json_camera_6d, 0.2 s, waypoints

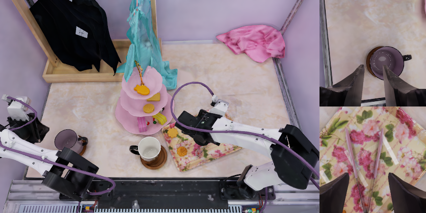R 199 98 948, 40 -17 90, 86 40 -31, 62. L -418 76 844, 16 -39 91, 99 4 -16, 30. Camera 954, -5 -50 -86
{"right": {"position": [0.199, 0.098, 0.948], "rotation": [0.310, -0.901, -0.305, 0.862, 0.401, -0.310], "gripper": 0.062}, "left": {"position": [-0.418, 0.076, 0.844], "rotation": [-0.030, -0.921, -0.389, 0.986, 0.037, -0.163], "gripper": 0.030}}

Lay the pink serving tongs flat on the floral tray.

{"right": {"position": [0.192, 0.070, 0.905], "rotation": [0.317, -0.895, -0.312, 0.863, 0.409, -0.296], "gripper": 0.062}, "left": {"position": [-0.418, 0.076, 0.844], "rotation": [-0.032, -0.921, -0.389, 0.986, 0.036, -0.165], "gripper": 0.030}}
